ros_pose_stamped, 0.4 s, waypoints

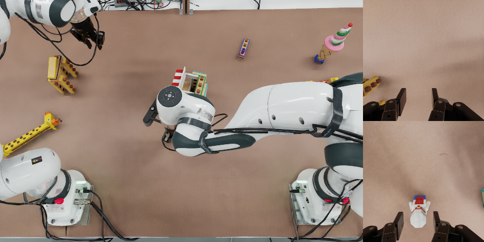R 208 65 105, 1 0 -100, 89 -46 1, 50. L 582 418 203, -1 0 -100, -19 -98 0, 44. Camera -89 23 1038, 35 1 -94, 0 -100 -1
right_pose: {position: {x: 0.2084, y: 0.0647, z: 0.1051}, orientation: {x: 0.854, y: 0.521, z: 0.004, w: 0.001}}
right_gripper: {position: 0.0498}
left_pose: {position: {x: 0.5821, y: 0.4182, z: 0.2030}, orientation: {x: 0.996, y: -0.093, z: -0.003, w: 0.001}}
left_gripper: {position: 0.0436}

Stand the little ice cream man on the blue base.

right_pose: {position: {x: 0.2092, y: 0.0669, z: 0.1070}, orientation: {x: 0.853, y: 0.522, z: 0.003, w: 0.000}}
right_gripper: {position: 0.0400}
left_pose: {position: {x: 0.5824, y: 0.4173, z: 0.2035}, orientation: {x: 0.996, y: -0.090, z: -0.001, w: 0.001}}
